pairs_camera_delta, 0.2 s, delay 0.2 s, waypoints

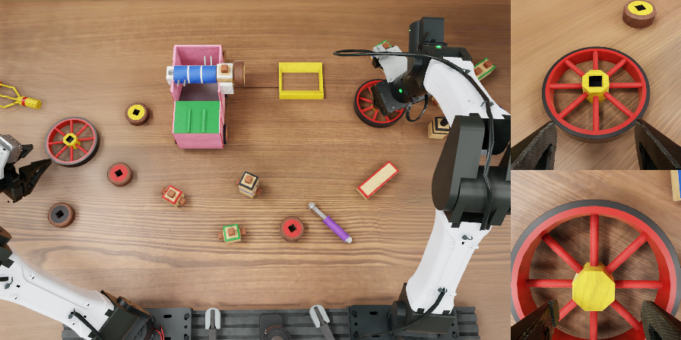R 291 -155 957, -10 8 99, 92 -38 12, 55. L -452 -28 895, 52 -49 69, 80 57 -20, 52. Camera 905, -1 -32 -95

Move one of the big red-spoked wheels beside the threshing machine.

R: position x=-6 y=+0 z=+13 rotation rx=+0.0 ry=+0.0 rz=+0.2 grip=+1 | L: position x=+0 y=+0 z=+0 rotation rx=+0.1 ry=-0.1 rz=+0.0 grip=-1
